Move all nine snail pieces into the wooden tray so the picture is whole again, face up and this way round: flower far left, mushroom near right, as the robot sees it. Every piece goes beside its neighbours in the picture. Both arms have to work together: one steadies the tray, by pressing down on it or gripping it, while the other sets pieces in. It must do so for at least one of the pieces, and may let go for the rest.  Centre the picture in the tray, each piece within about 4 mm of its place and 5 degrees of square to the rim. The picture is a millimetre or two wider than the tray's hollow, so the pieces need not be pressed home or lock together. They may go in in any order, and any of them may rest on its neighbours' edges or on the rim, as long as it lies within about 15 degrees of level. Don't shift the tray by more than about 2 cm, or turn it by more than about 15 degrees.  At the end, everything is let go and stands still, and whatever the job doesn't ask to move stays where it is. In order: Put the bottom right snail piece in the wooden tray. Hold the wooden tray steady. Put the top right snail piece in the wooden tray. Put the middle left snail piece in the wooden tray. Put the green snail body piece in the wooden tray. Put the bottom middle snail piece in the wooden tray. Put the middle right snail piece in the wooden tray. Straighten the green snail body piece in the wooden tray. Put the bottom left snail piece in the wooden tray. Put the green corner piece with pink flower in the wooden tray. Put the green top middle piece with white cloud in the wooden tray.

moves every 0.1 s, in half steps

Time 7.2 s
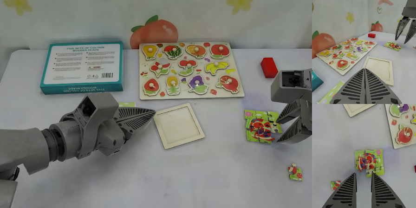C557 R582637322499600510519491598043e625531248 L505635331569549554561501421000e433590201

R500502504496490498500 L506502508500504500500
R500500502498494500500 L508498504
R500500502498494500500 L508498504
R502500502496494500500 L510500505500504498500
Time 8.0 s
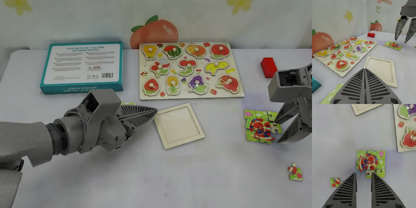C557 R582638322500600505510495599043e623530251 L507637333570549551559500419000e433589205

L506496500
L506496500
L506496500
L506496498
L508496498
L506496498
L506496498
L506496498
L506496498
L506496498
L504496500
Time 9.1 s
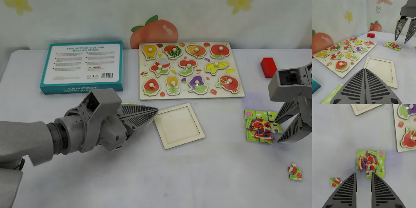C557 R582637322500600504510496599043e623530251 L507637333571548551559500419000e433589205

hold
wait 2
R503496490
R505492482
R508494474
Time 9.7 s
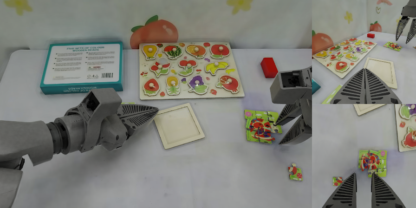C557 R583637320500600504509496599043e625530249 L507636333571548551558500419000e433589206

R510496473
R510498473498502500500
R510496473
R507498476
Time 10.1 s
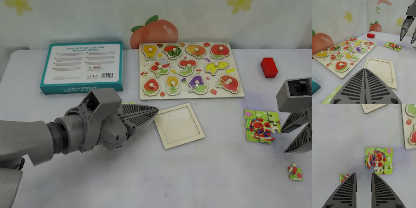C557 R584636314499600503510497599043e628529246 L507637333571548551558500419000e433589206

R508500474
R508502474500502500500
R509502477
R507502478500504500500
